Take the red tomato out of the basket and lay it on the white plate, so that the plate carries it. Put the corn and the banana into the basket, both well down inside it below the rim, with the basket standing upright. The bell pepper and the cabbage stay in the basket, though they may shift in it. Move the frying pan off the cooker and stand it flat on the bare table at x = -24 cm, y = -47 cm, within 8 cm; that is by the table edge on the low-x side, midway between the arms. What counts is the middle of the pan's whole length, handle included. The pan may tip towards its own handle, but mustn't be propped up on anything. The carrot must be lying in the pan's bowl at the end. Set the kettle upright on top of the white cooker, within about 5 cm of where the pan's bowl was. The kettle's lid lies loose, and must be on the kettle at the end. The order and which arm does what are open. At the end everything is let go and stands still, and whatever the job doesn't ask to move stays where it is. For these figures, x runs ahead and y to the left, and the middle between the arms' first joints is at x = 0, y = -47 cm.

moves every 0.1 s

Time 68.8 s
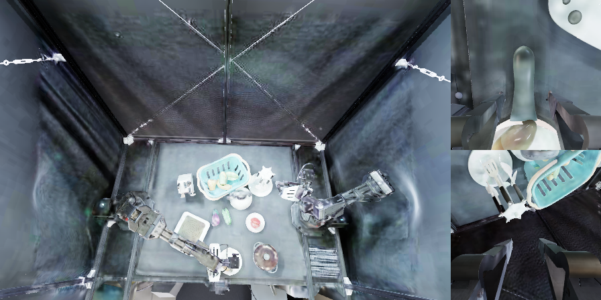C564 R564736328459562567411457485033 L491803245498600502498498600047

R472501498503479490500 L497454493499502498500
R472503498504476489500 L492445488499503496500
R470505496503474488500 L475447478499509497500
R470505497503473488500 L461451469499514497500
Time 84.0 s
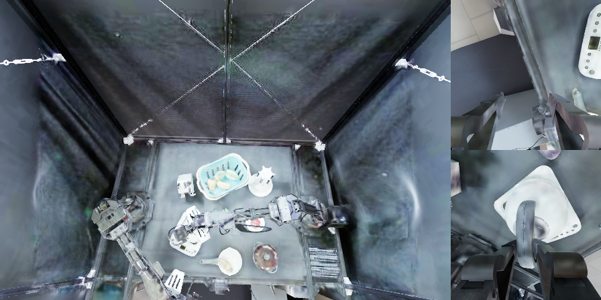C564 R467774282462593500548520415016 L455770222501600501535498594047

R498497498497501504490
R501495496497500504490
R502494498497501503490
R503492497497501502490
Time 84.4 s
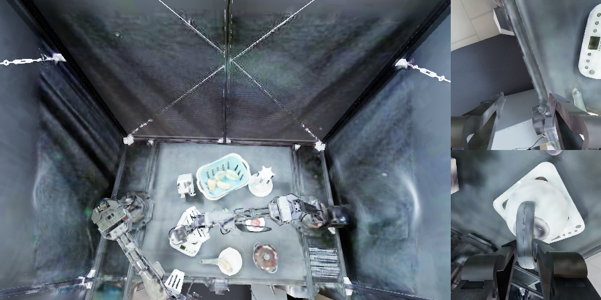C564 R466776282460592500548520415016 L455770222501600501535498594047

R503492498497501502490
R503491497497500501490
R504492497
R503492496497501501490
R504492497
R504491498497501501490
R503490497497501501490
R504492497
R503491496
R503491497
R504492497
R503492497
R504492496
R504492496498500501524
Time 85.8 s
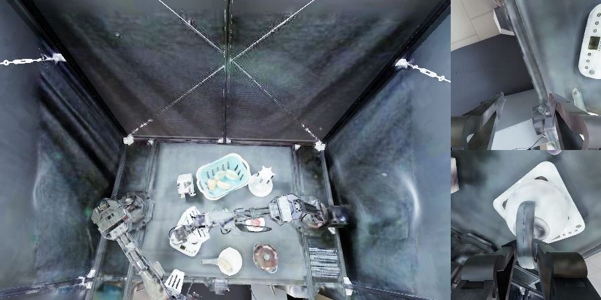C564 R466776282460592499548520415018 L455770222501600501535498594047

R503490496497500501524
R503491496498500501519
R502484497497501503500
R501484497497501503500
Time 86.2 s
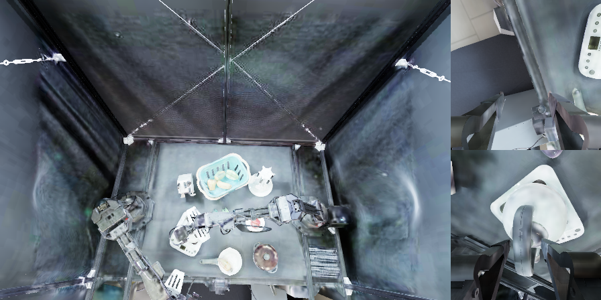C564 R467778282462592499549520415039 L455770222501600501535498594047

R501483497497501503500
R502482496498500503500
R501477497497501503500
R501471496497500503500
R501462496497501504500
R499453496497501505500
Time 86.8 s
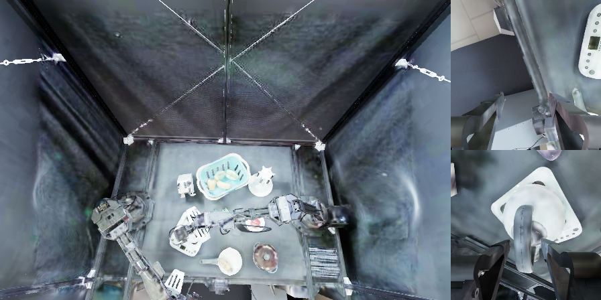C564 R467776282463593499549519415039 L455770222501600501535498594047

R506446499497501505500
R514443499498501505500
R533445500498500505500
R548447502497500506500
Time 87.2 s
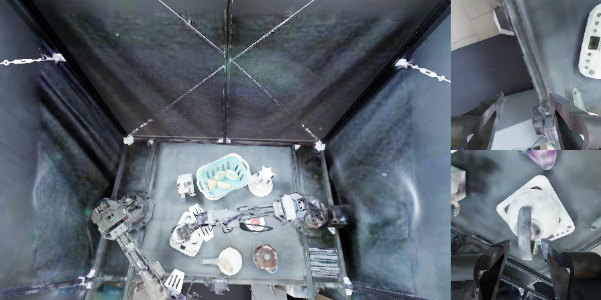C564 R474767283464593500549519415039 L455770222501600501535498594047

R559456504497500506500
R564463505497500506500
R561470504497501505500
R556474503497501505500
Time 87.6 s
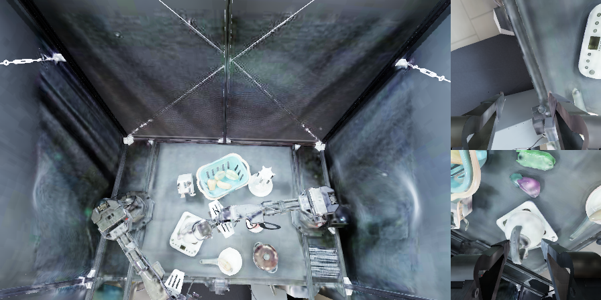C564 R494760286462593500549519415039 L455770222501600501535498594047

R547479502497501504500
R541482502497501503500
R532483501497501504500
R525484499497501504500
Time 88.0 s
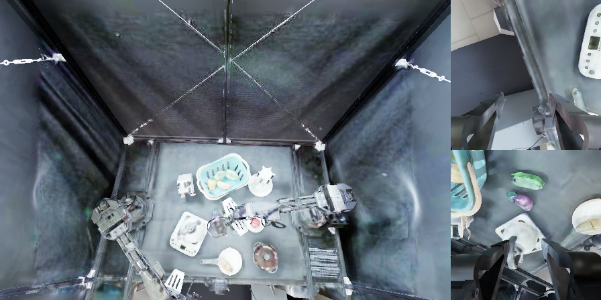C564 R506758287462592499549520415039 L455770222501600501535498594047

R515490498497501504500
R509496497497501503500
R505494496497501503500
R504492497497501503500
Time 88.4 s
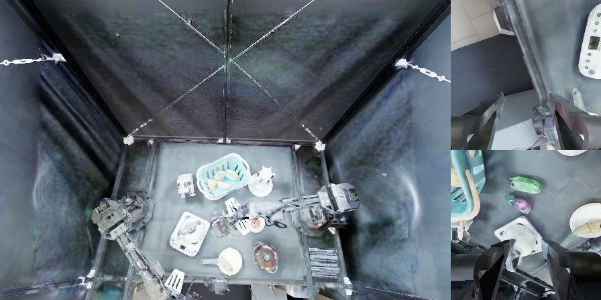C564 R508759288461592499549520415039 L455770222501600501535498594047

R504490496498501503500
R504490497498501503500
R505490496497501503500
R504489495497501503500
R504489495497501503500
R504488496497501503500
R504488496497501503500
R504490495497501503500
R504488496497501503500
R504490496497501503500
R505489496497501503500
R505489495497500503500
R504488495497501503500
R504489497498501503500
R504488496498500503500
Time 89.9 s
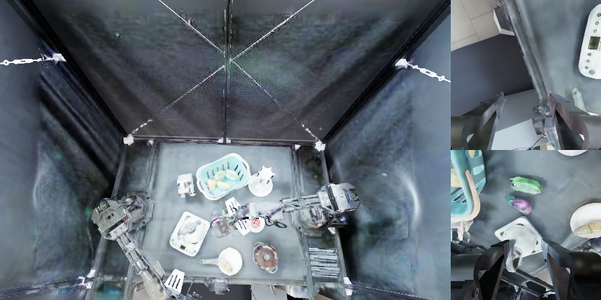C564 R508759288461592500548520415039 L455770222501600501535498594047

R504489495497501503500
R505488496497501503500
R504488495497501503500
R504488495497501503500
R504488495497500503500
R504488495497500503500
R504488496497501503500
R504489496497501503500
R504488497498500503500
R504488496497500503500
R504489495498500503500
R504488496498501503500
R504489496498500503500
R504488495497500503500
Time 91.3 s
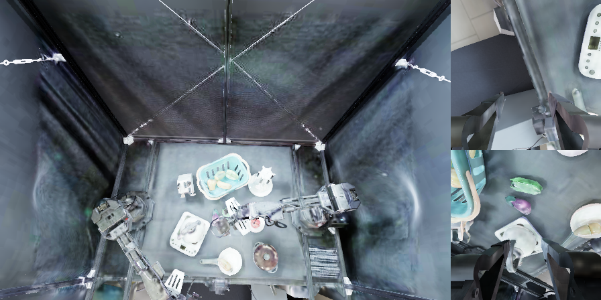C564 R508759288461592500548520415039 L455770222501600501535498594048

R504488496497501503500
R504488496497501503500
R504489495497500503500
R503488496497500503500
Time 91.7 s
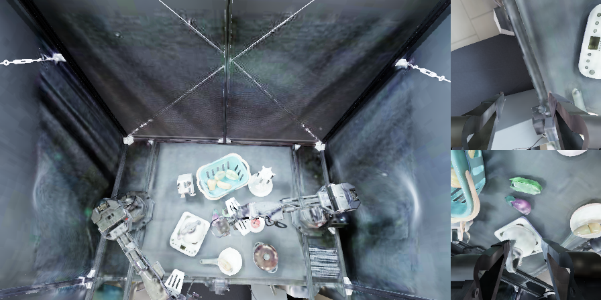C564 R508759288462592499548520415039 L455770222501600501535498594048

R504487496497501503500
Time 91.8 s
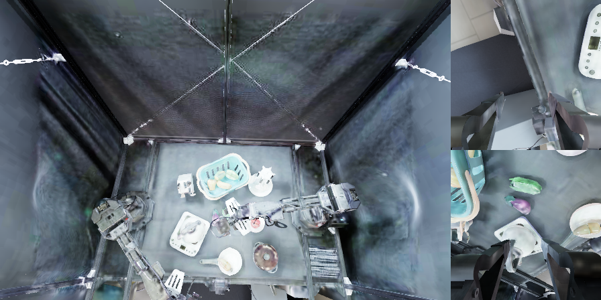C564 R508759288462592499548519415039 L455770222501600501535498594048

done
